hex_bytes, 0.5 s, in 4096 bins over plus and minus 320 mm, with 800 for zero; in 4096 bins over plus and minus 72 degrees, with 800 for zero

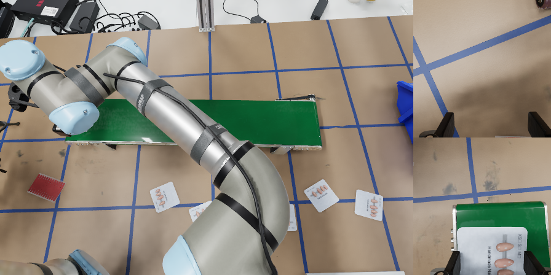R -416 668 367, -19 97 14, 8 -13 99, 72. L -671 748 194, 0 100 0, 33 0 94, 79. Camera 811, -5 91 40, 100 5 0

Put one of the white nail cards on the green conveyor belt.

7FD8058157FD8037FE4B9800800800800800800190
